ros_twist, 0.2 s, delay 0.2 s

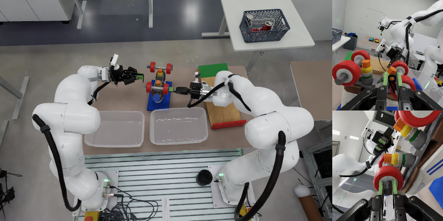R 448 -57 203, 17 98 2, 38 -5 -92, 17. L 516 105 247, -13 -99 6, -96 15 24, 17. Camera -146 5 1179, 43 -3 -90, -5 -100 1

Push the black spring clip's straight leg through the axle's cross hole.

right_twist: {linear: {x: 0.000, y: 0.000, z: 0.000}, angular: {x: 0.00, y: 0.00, z: 0.00}}
right_gripper: {position: 0.000}
left_twist: {linear: {x: -0.023, y: -0.014, z: -0.010}, angular: {x: -0.09, y: 0.02, z: 0.03}}
left_gripper: {position: 0.000}
